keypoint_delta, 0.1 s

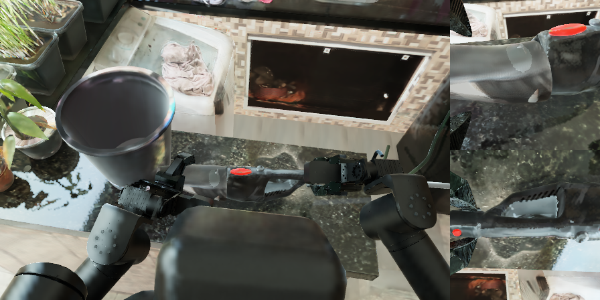R 240 791 467, -27 85 46, 2 -47 88, 37. L -91 795 467, 30 71 63, -23 70 -68, 95. Camera 867, 0 82 58, 100 0 0

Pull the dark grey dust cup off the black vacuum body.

R500500500501483534499518467 L502502503500499500499499500
